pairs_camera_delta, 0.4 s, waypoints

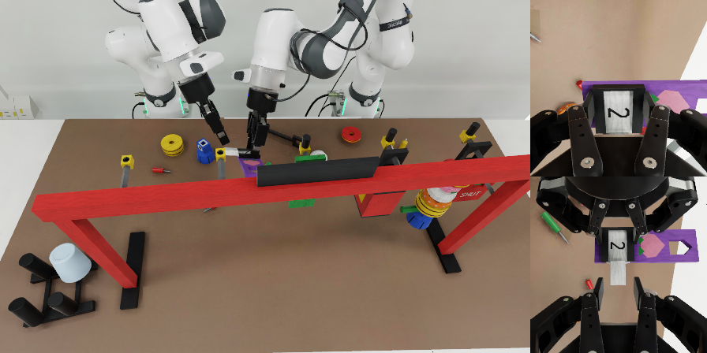R -107 -99 835, 39 81 44, 21 39 -90, 41. L -33 -66 869, -19 92 35, 21 39 -90, 52. Camera 876, 2 -58 -81

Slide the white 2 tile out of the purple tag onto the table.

R: position x=+13 y=+28 z=+16 rotation rx=+0.3 ry=+0.5 rz=-1.2 grip=+1 | L: position x=+1 y=-2 z=-1 rotation rx=+0.0 ry=-0.1 rz=+0.0 grip=-41
